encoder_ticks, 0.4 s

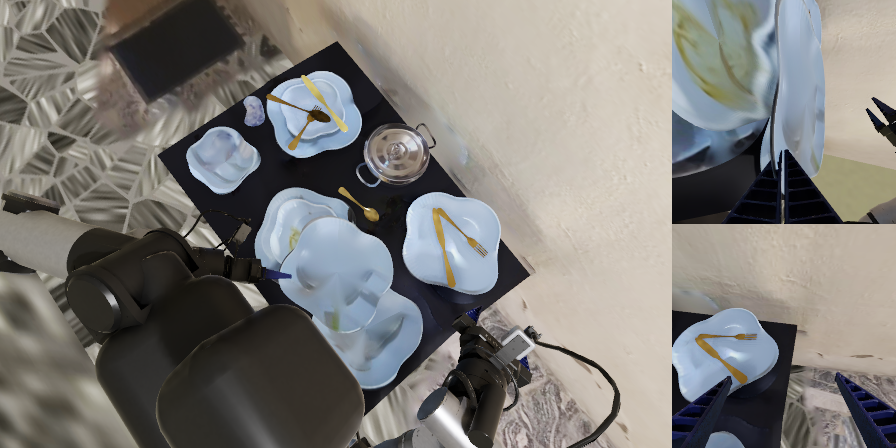R joints -10 -6 -7 -139 -15 88 -92, 433 -217 218, 80 14 -59, 14 -99 -4, 103. L joints 43 61 -34 -122 29 -21 20, 153 160 94, 72 -56 -42, 27 -32 91, 5. Camera 164 -13 1098, 15 19 -97, 78 -62 0
1939,1975,1965,467,1875,3044,998,103,2534,2741,1664,654,2376,1809,2271,5

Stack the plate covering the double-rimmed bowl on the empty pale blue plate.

1939,1975,1965,467,1875,3044,998,103,2396,2728,1568,648,2330,1900,2278,0
